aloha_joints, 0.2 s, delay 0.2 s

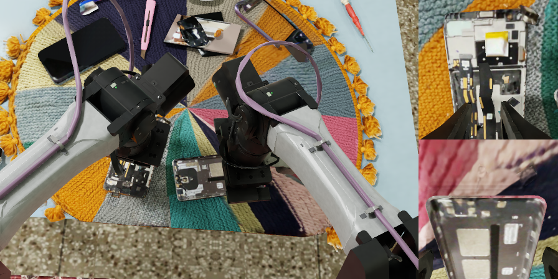R joints 22 102 86 -74 -3 107, 302 -177 19, -1 5 -100, -100 -9 0, 90. L joints -46 128 127 -80 -5 -28, 337 -14 38, 18 -6 -98, -29 -96 0, 23. Camera -1 -1 861, 39 -15 -91, -6 -99 14
[-0.802, 2.225, 2.219, -1.393, -0.093, -0.496, 0.26, 0.388, 1.774, 1.510, -1.291, -0.050, 1.870, 1.00]

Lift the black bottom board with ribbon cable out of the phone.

[-0.799, 2.217, 2.130, -1.322, -0.093, -0.499, 0.24, 0.387, 1.783, 1.510, -1.292, -0.052, 1.875, 1.00]
